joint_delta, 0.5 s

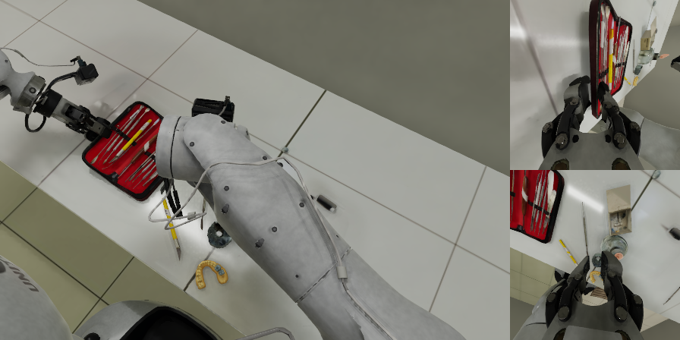R joints -12 -65 7 -102 -18 49 74, 403 2 130, 25 20 -95, 47 -88 -7, 19. L joints 79 -45 -85 -78 -2 -12 -72, 395 327 38, 27 -68 -68, -1 -70 71, 13. Camera 190 -217 733, 39 25 -88, 54 -84 0

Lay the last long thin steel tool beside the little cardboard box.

R491789587326572413506507 L500500500500500500500496
